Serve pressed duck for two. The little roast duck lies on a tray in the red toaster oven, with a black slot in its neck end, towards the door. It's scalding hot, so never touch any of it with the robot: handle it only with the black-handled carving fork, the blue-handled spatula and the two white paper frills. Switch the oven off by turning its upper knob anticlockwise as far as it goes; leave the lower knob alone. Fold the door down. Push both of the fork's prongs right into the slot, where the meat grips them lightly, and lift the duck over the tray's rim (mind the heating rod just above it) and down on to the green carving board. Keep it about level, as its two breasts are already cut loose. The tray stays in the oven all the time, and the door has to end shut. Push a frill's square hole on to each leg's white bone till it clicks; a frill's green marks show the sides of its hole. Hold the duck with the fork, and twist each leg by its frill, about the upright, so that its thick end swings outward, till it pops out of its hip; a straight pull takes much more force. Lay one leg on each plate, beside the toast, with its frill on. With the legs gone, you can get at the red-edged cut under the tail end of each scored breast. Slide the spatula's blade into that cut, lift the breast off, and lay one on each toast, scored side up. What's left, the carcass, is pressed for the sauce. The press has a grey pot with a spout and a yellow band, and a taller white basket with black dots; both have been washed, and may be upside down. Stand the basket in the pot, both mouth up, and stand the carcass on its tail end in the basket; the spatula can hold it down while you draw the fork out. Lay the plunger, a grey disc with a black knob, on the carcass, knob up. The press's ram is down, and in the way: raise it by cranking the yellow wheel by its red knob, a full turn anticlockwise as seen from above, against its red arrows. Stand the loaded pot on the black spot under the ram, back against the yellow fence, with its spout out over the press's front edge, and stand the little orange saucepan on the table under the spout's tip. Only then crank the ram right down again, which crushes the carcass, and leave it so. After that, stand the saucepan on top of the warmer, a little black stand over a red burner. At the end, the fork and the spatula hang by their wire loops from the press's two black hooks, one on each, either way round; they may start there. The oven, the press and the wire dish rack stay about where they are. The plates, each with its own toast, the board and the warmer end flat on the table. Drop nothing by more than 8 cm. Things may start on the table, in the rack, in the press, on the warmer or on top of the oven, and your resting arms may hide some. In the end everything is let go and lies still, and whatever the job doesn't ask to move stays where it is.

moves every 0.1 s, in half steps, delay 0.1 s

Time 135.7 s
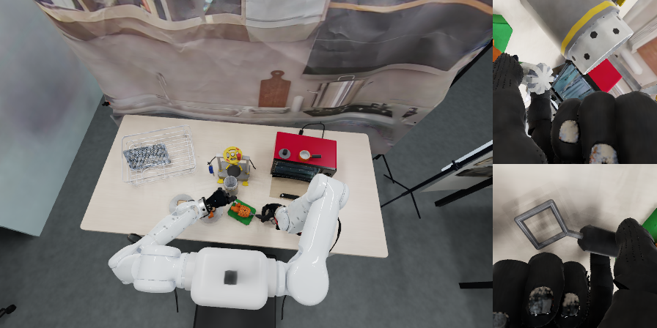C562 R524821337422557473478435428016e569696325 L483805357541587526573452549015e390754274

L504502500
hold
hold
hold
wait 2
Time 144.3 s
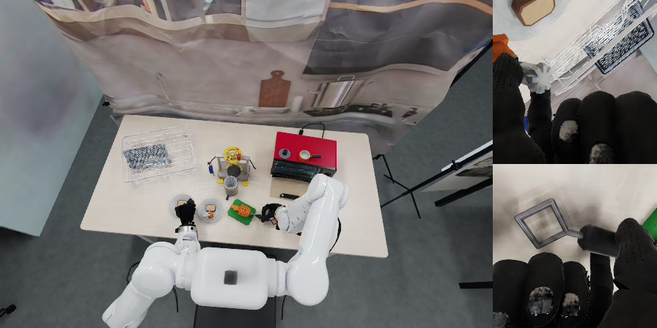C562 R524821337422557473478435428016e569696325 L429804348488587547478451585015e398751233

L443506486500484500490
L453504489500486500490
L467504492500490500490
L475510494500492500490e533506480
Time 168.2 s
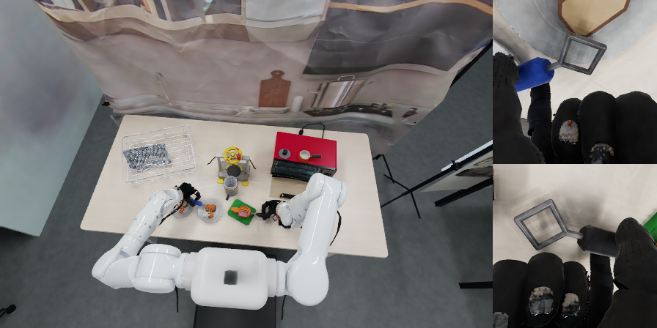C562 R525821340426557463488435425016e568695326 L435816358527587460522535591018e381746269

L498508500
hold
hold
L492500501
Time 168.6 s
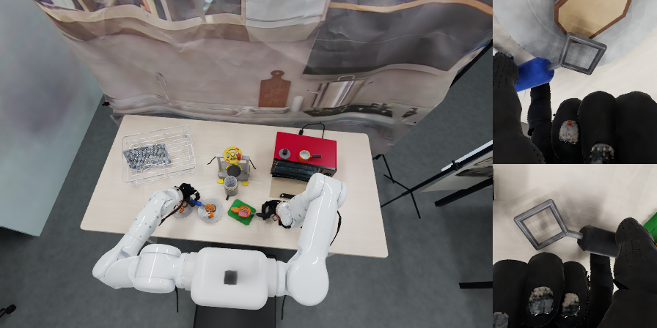C562 R525821340426557463488435425016e568695326 L434818358527587460522535591018e381747269

L486500503
L476500506
L473500508
L467498510
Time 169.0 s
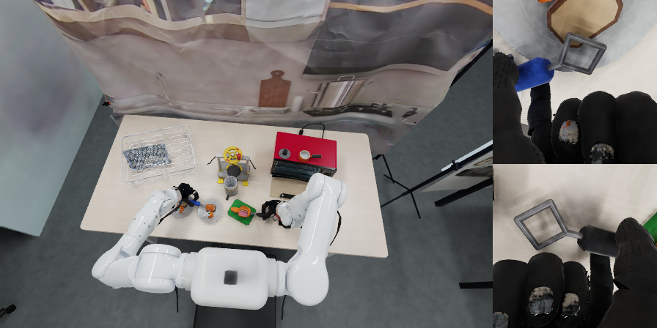C562 R525821340426557463488435425016e568695326 L432818359527587459522535591018e381746270

L465498511
L463494513
L467490510
L477490510
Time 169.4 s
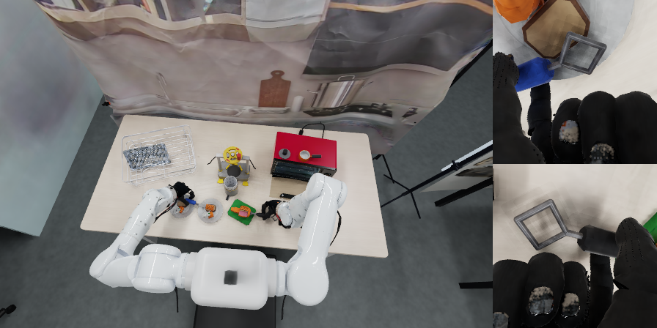C562 R525821340426557463488435425016e568695326 L426818360527587459522535591018e379744270

L480472507
L480454507
L486466505
L496488500
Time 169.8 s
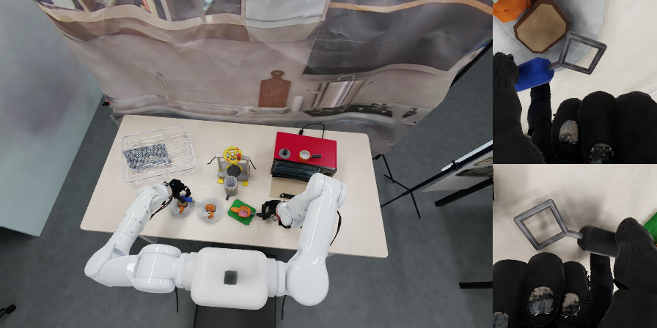C562 R525821340426557463488435425016e568695326 L422812362527587460522535591018e377741271

hold
hold
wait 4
L538476497502496502490
L576454492502496504490
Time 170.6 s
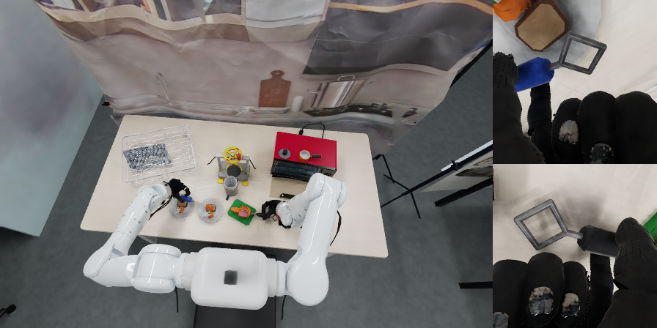C562 R525821340426557463488435425016e568695326 L422811362527587460522535591018e377740270

L591452487504500502490
L581464488504500502490
L575472488
L548482495
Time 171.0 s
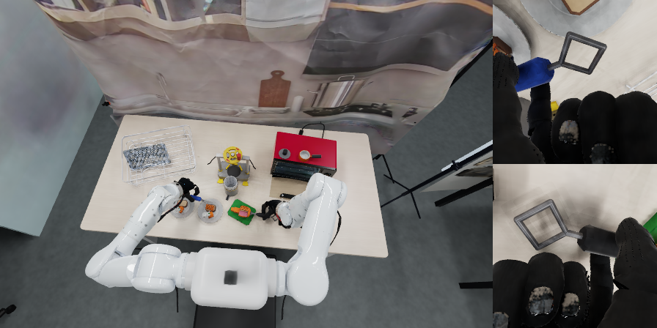C562 R525821340426557463488435425016e568695326 L436803360526589462517534592018e378742270

L548490495502500502490
L560492494502498506490
L583486488
L552490494
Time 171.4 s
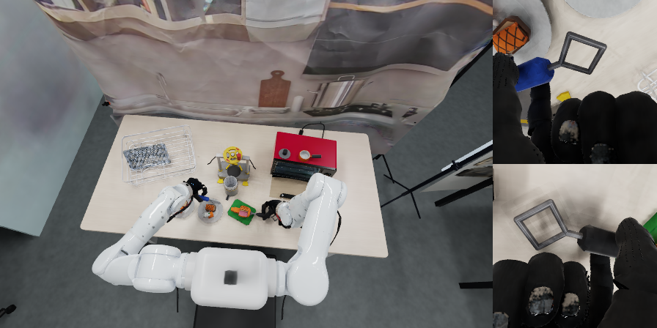C562 R525821340426557463488435425016e568695326 L448800358524590463515534593018e381746273

L550498494502500502490
L560506494502498506490
L577504488502500502490
L552502492
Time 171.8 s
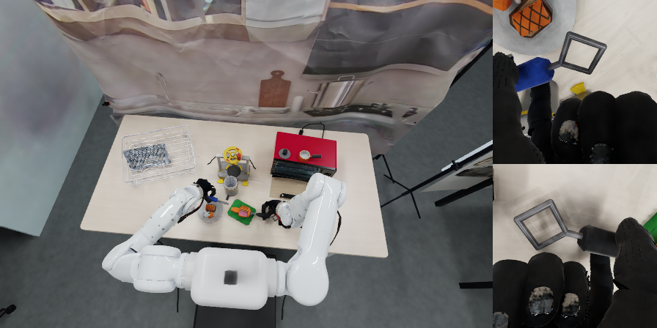C562 R525821340426557463488435425016e568695326 L458800357522591465514533593018e386751275

L538512493
L530520498
L530522496500500498490
L524518498
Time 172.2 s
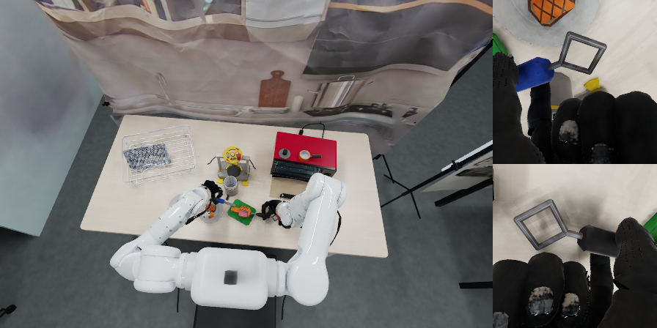C562 R525821340426557463488435425016e568695326 L467803356522591465514532594018e391755277

L516512497
L508514499500500498490
L504514502500500496490
L502518500
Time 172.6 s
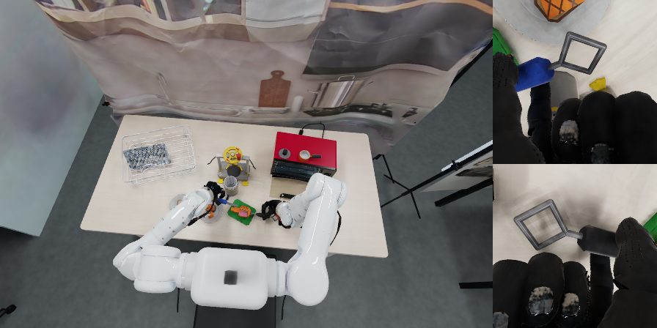C562 R525821340426557463488435425016e568695326 L469805356523591466514532594018e393756277

L502518500500500496490
L502518500
L502514498
L502506500
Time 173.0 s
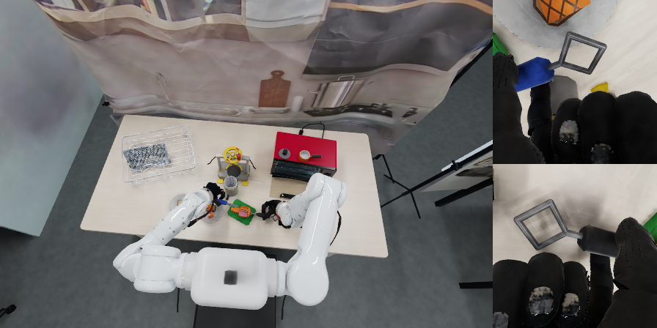C562 R525821340426557463488435425016e568695326 L469808356525590466514532594018e393757276

L504504500
L504502500
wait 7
L502498496
L505496492502498502490
L509496489
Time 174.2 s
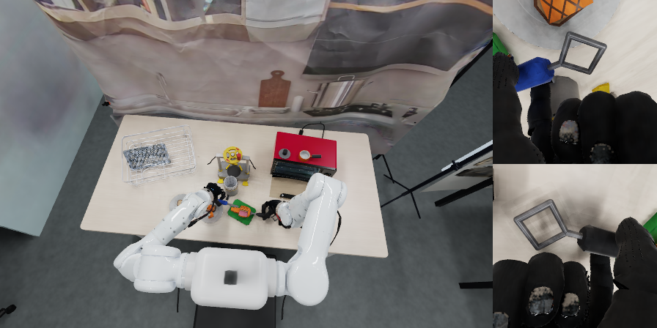C562 R525821340426557463488435425016e568695326 L470808356525591466514531594018e393757276

L513498487502500502490
L513500491
L516500493
L512500495
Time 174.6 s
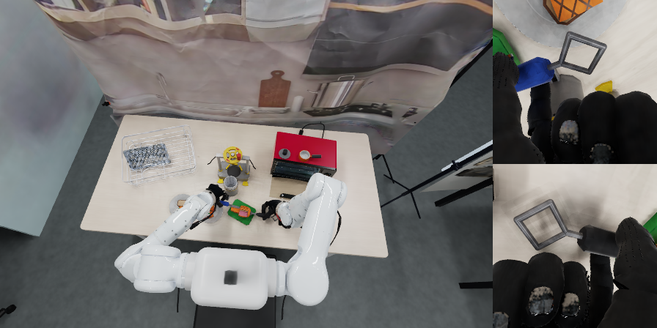C562 R525821340426557463488435425016e568695326 L472808354524592468513530594018e394758275

L512500497
L512502497
L512502497
L510502497
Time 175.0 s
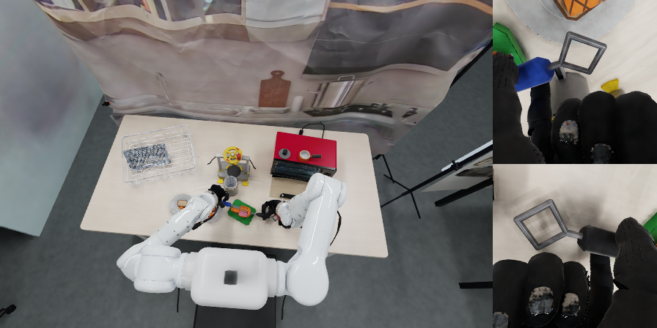C562 R525821340426557463488435425016e568695326 L474808354524592468513530594018e395759276

L512502497
L510502497
L510504497500498498490
L512504497498498496490
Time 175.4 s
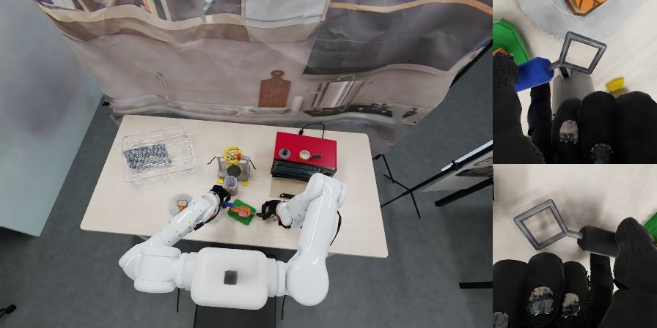C562 R525821340426557463488435425016e568695326 L477809353524591468513530595018e397759276

L512504495
L512506495498500496490
L512506497
L510506497
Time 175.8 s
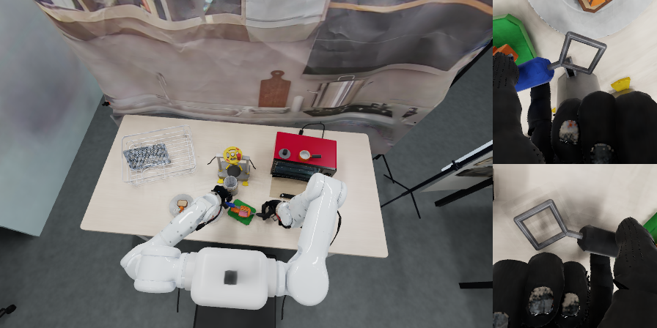C562 R525821340426557463488435425016e568695326 L479809353527591467514530594018e398760276

L506502498
hold
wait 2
L500492500
L500484500
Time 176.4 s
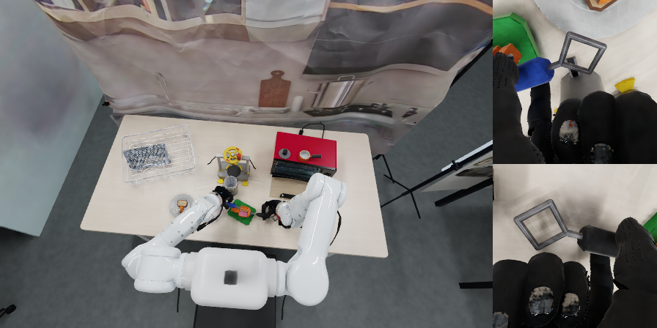C562 R525821340426557463488435425016e568695326 L480810353527590467514531594018e399761276

L500472500
L498464502
L498458504
L498456504
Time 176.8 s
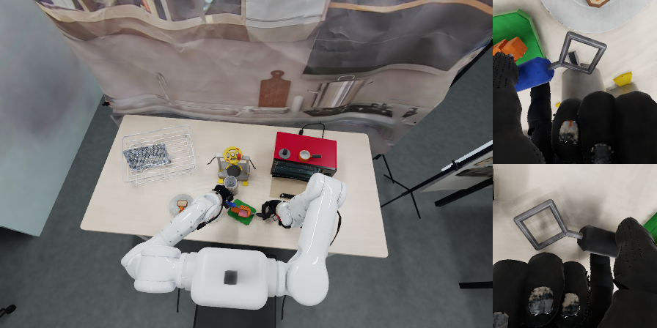C562 R525821340426557463488435425016e568695326 L480805352527590466514531594018e398760277

L498472502
L498488502
hold
hold
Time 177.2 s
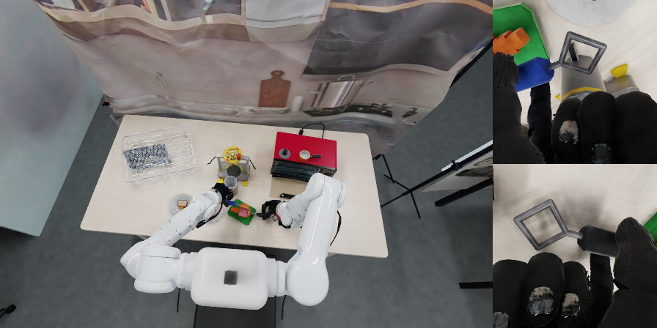C562 R525821340426557463488435425016e568695326 L480800353527590467514531594018e397759278

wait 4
L470496502500500498490
L440492506
L442494508
L446494508500498500490
L438494506
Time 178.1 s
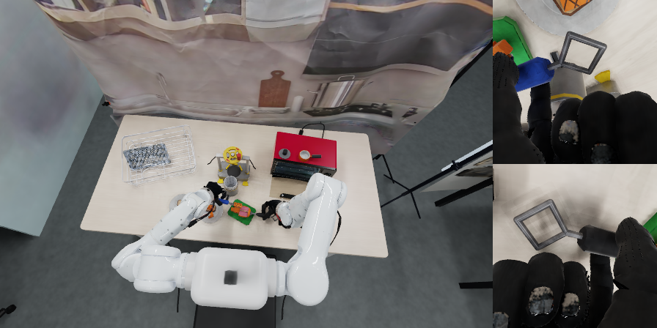C562 R525821340426557463488435425016e568695326 L471799354528590466514531594018e391755276

L444496508498500500490
L444498506
L434500507498498498490
L440502508
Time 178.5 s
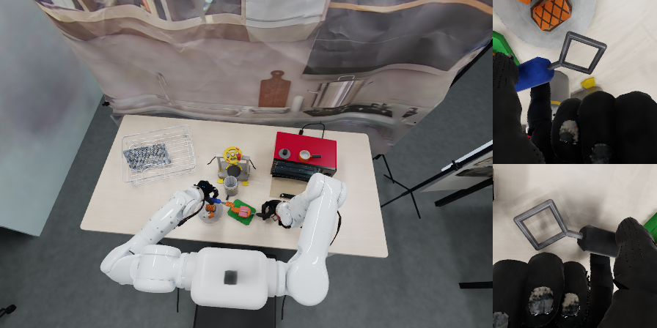C562 R525821340426557463488435425016e568695326 L460797355529589465515532594018e384750273

L442502508
L434504507
L440506506
L440508506498498500490
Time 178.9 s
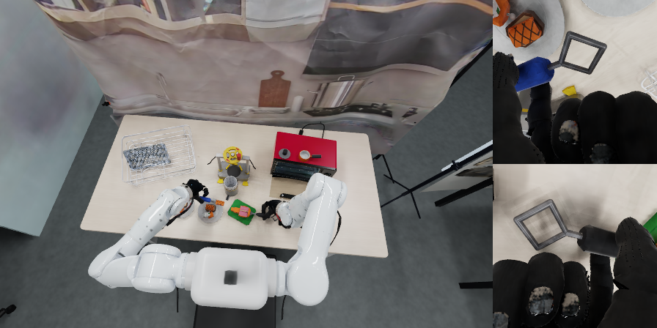C562 R525821340426557463488435425016e568695326 L447797356530589465514532594018e379743270

L434508507
L440508508
L444510506498498500490
L436514505
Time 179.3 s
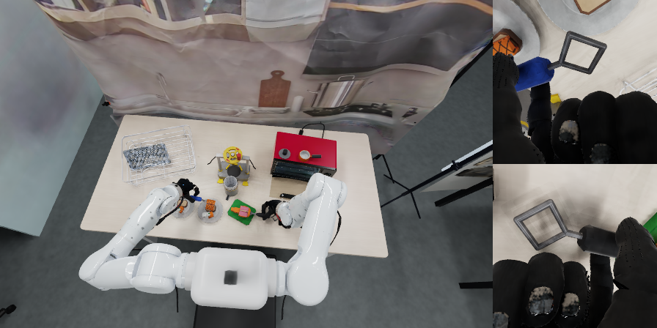C562 R525821340426557463488435425016e568695326 L436798357530588464514533593018e375738267

L440512506
L442514506496498500490
L436516507
L440514506
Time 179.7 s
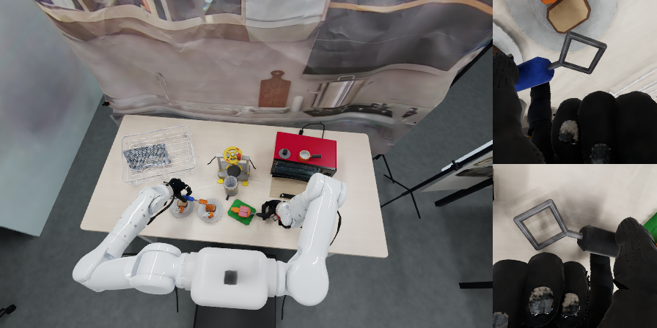C562 R525821340426557463488435425016e568695326 L425801359531588463514535593018e372734266

L442516504
L436520505498498498490e500498496
L444518504e500502498
L444518506
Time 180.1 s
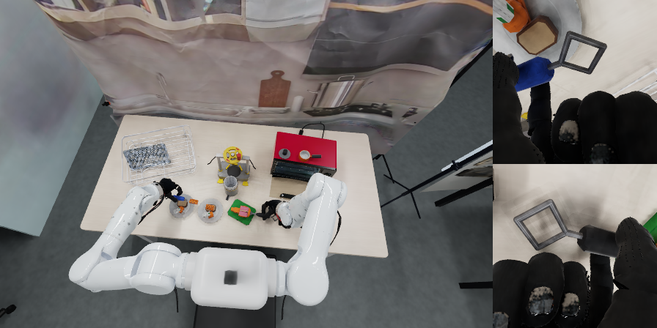C562 R525821340426557463488435425016e568695326 L414803360531587462513535593018e371731266

L440522506
L444520506498498500490
L454522503
L462522503
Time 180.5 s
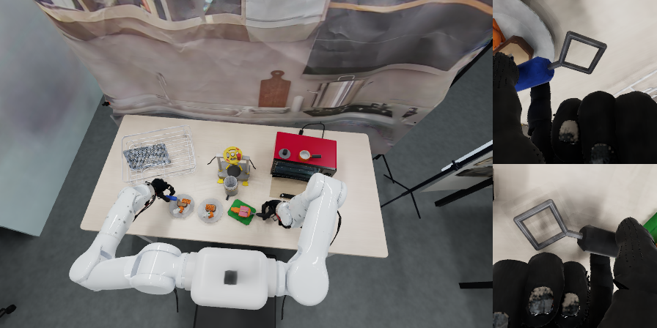C562 R525821340426557463488435425016e568695326 L403807361532587462513536593018e371732267

L466522502
L474518502498498498490
L484514499
L494516498
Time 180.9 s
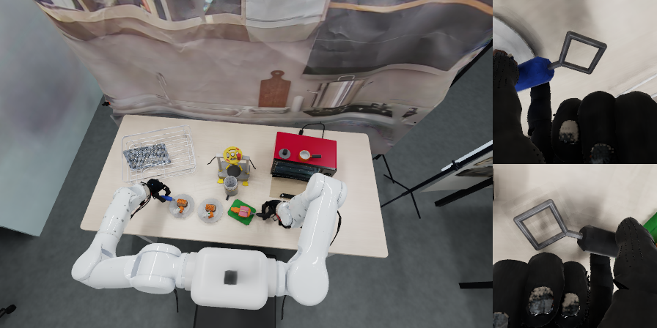C562 R525821340426557463488435425016e568695326 L397810362533586462512536592018e372733268

L500518498
L500520498
L500520498
L500518498
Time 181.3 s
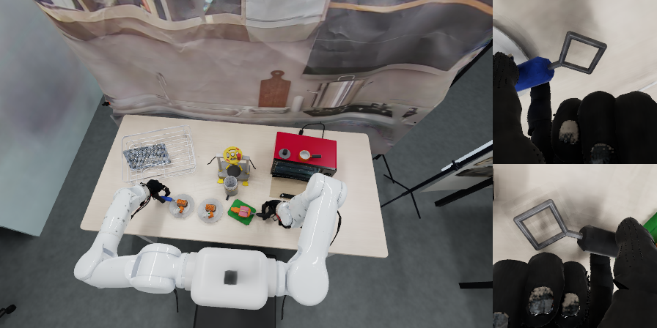C562 R525821340426557463488435425016e568695326 L396813362533586462512536592018e373735269

L500518498
L500512498
L502508496
L502504498
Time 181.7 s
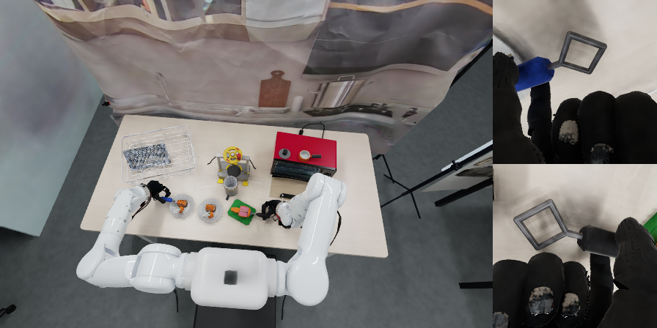C562 R525821340426557463488435425016e568695326 L395815362533586462512537592018e374736269

L502504498
L502504496
L502504496
L502504496
L502504498
L502504498
hold
L502504498
L502504498
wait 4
L500506504500502500490
L498514506502504500490
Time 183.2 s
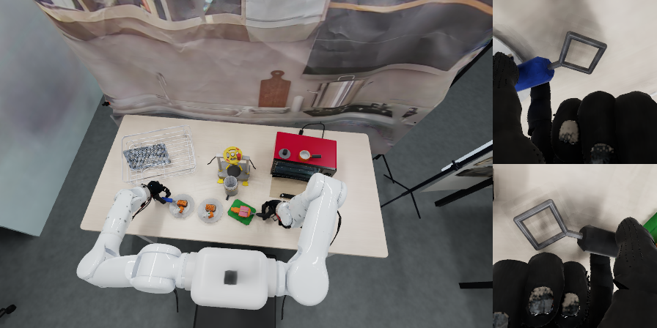C562 R525821340426557463488435425016e568695326 L396816362533586461512537592018e374736270

L498514506
L498510502
hold
hold
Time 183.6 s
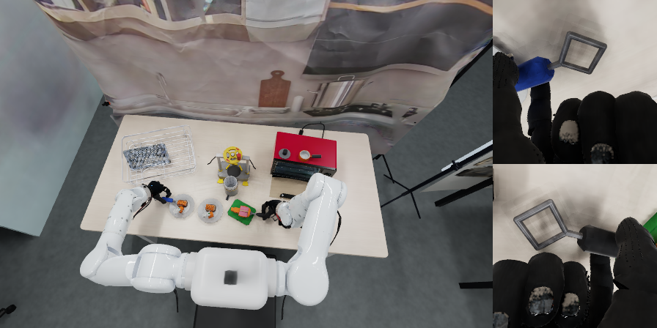C562 R525821340426557463488435425016e568695326 L395818363532586462514536592018e375738271

L494500502
L486500503
L478500504
L474500504
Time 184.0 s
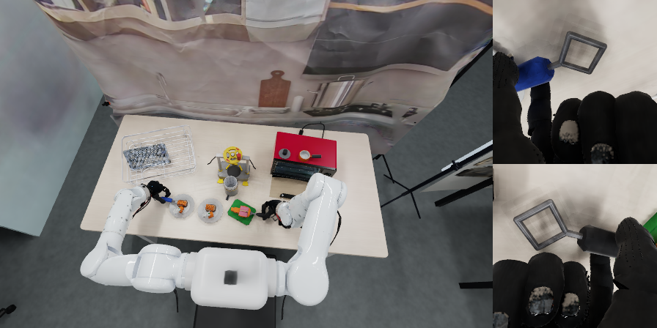C562 R525821340426557463488435425016e568695326 L394818363533586462514536592018e375738271

L470500506
L466500506
L464494507
L468490506
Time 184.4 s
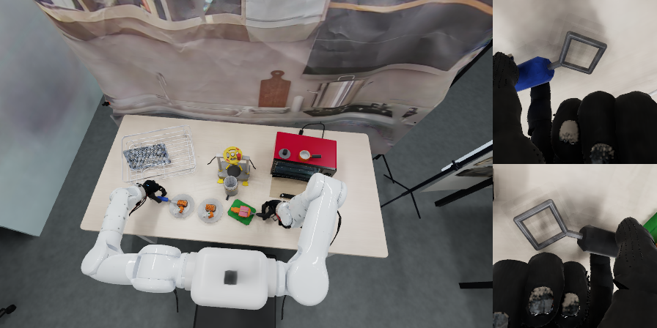C562 R525821340426557463488435425016e568695326 L388818364533586461514536592018e375738273

L476492506
L480474505
L480456503
L484466505
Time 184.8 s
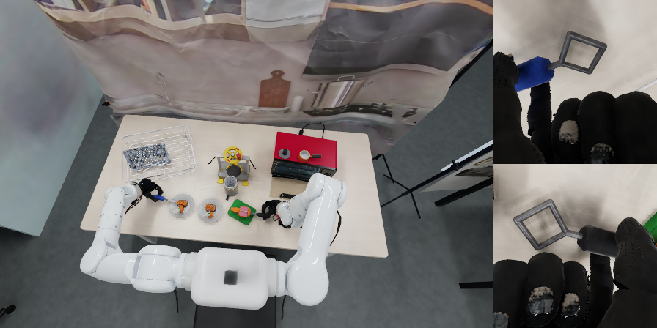C562 R525821340426557463488435425016e568695326 L385816365533586461514536592018e375737274

L494488500e492484503
Le494488502
hold
hold
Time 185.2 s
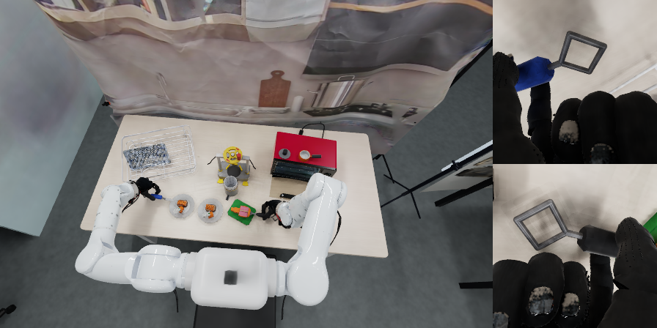C562 R525821340426557463488435425016e568695326 L382812365532586461514536592018e373733274

hold
L500498504
hold
hold
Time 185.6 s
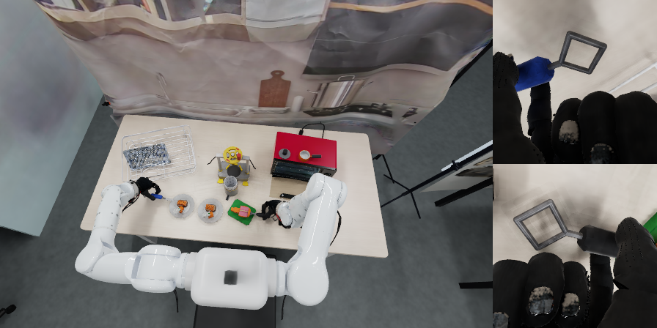C562 R525821340426557463488435425016e568695326 L383812365532586462514536592018e373733274

hold
hold
R500472500 L522482504514506501490
R500444500 L543464511530512502490
R488434501498484500490 L555456512536516501490
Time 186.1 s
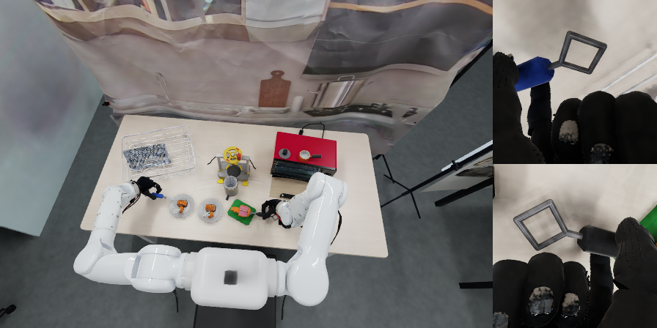C562 R525818341426557463488435425016e567692325 L385809366531589468516529594018e372732272

R478436500496466502490 L555458508534516502490
R474450504496460504490 L555460508534516502490
R478464508496462504490e488474495 L555460512536516501490
R479468512498464502490e490482497 L555464512534516500490
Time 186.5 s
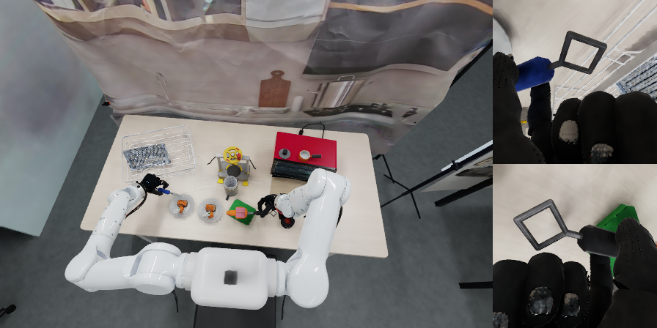C562 R520807339436553445507432427016e565681324 L396801369527595489526504596018e370728266

R475466512498462504490 L555464512534514500490
R475464512498460504490 L555468512536514499490
R479466514498462504490 L557468510536516499490
R481464513500462504490 L555470512534514500490
